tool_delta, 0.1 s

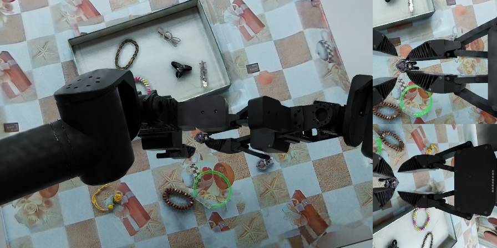R 49 906 175, -77 63 0, 0 0 100, 15. L 1 916 174, 34 94 0, 0 0 -100, 32. Camera 1018, 0 98 21, 100 0 0

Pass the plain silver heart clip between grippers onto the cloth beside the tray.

R466512499500505500485 L480507496498501503502
